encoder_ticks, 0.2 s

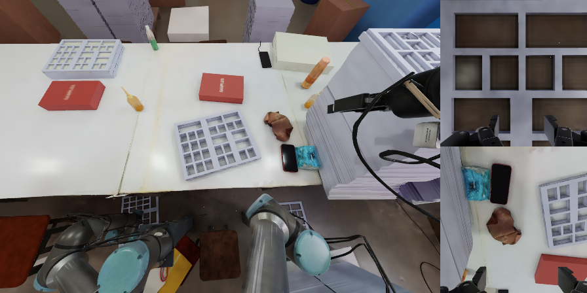R joints 44 -126 110 -95 -71 -42, 374 -352 1159, 48 -3 -88, 2 100 -2, 87. L joints 166 28 68 -185 -90 -22, -22 735 47, 0 -1 -100, -99 -14 0, 60. Camera 167 7 1436, 38 -5 -92, -6 -100 3
2548,610,3296,966,1240,1575,87,3939,2363,2819,-58,1021,1797,60

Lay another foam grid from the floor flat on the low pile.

2548,610,3296,966,1240,1575,87,3938,2367,2816,-60,1021,1795,59
